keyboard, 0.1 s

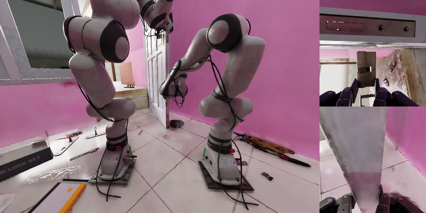R 66 212 993, -25 62 74, 95 1 32, 39. L -28 -320 985, -21 18 96, 6 98 -17, 33. Camera 537, -1 28 96, 100 2 0

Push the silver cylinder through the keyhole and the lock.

R> x39 L> d1 x33
